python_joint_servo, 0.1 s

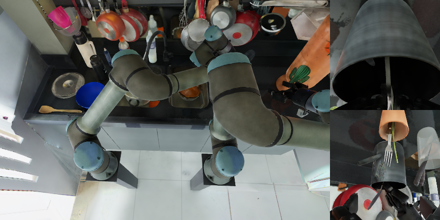R joints 2 -102 121 -73 -38 -133, 353 -556 263, 77 40 -50, -47 89 -1, 87. L joints 35 -39 57 -146 -107 22, 580 -436 175, 11 -65 -75, 99 14 3, 9. Camera -175 -47 972, 47 3 -88, 4 -100 -2
right.servo_j([0.037, -1.782, 2.105, -1.268, -0.671, -2.318])
right.gripper.move(0.087)
left.servo_j([0.606, -0.686, 0.987, -2.555, -1.865, 0.390])
left.gripper.move(0.009)

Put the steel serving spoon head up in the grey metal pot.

right.gripper.move(0.088)
left.servo_j([0.606, -0.665, 1.008, -2.595, -1.865, 0.390])
left.gripper.move(0.000)
